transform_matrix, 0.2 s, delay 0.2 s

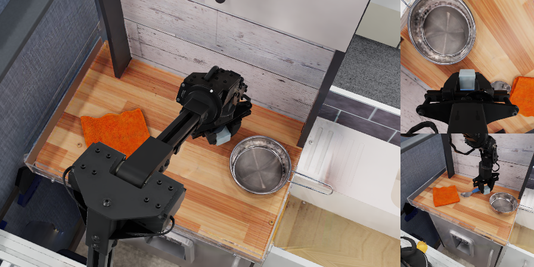R 349 -17 50, 0 1 -100, -77 63 1, 24. Camera 15 -139 857, 36 17 -92, 42 -91 0
matrix: -0.633 -0.774 -0.002 0.349 -0.774 0.633 0.008 -0.017 -0.005 0.006 -1.000 0.050; gripper: 0.024

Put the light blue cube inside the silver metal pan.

matrix: -0.758 -0.652 0.001 0.345 -0.652 0.758 0.009 -0.032 -0.007 0.006 -1.000 0.068; gripper: 0.000
